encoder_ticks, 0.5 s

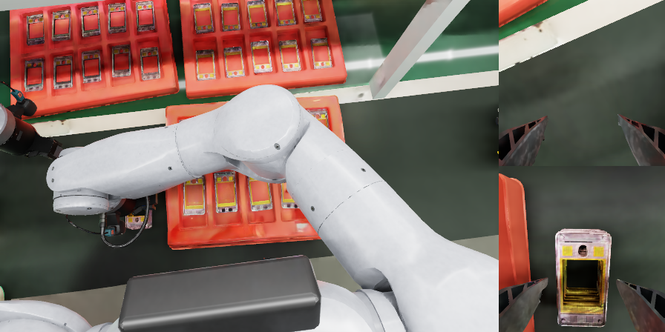R joints -19 -114 -22 -64 -8 5 70, 234 224 51, -1 0 -100, 5 100 0, 64. L joints 143 46 -90 -91 -110 32 -15, 361 396 108, 0 0 -100, -38 -93 0, 65. Camera 88 -18 831, 26 -3 -97, -12 -99 0
1832,756,1797,1319,1960,2110,2843,64,3680,2577,1029,1008,796,2417,1882,65

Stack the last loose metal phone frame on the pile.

1896,766,1858,1166,1985,2230,2908,66,3680,2577,1029,1008,796,2417,1882,66
